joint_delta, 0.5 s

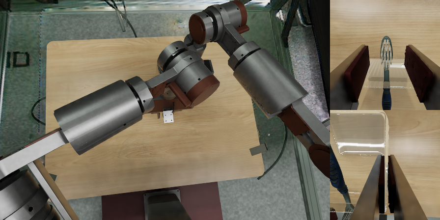R joints 146 -107 -108 -19 12 85 20, 474 -61 101, -18 5 -98, 1 -100 -5, 2. L joints -121 -115 156 -44 -30 84 117, 403 -13 118, -19 -1 -98, -2 100 -1, 35. Torso joints 84. Base. Camera 297 53 749, 18 -11 -98, -10 -99 9

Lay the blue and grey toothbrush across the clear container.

R500501500500499500504530 L514516510437503533472499 B500500500
